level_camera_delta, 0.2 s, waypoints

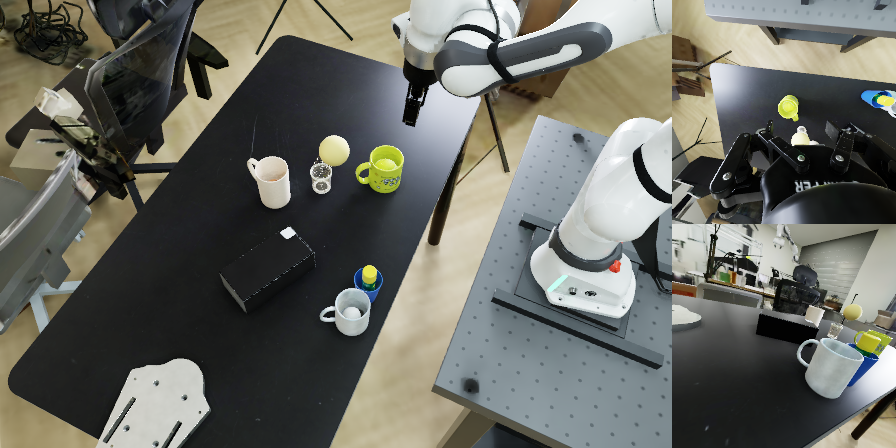R 169 825 841, 2 99 15, -31 15 -94, 87. Camera 1156, 0 83 55, 100 0 0

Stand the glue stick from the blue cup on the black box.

R473544425495464497483
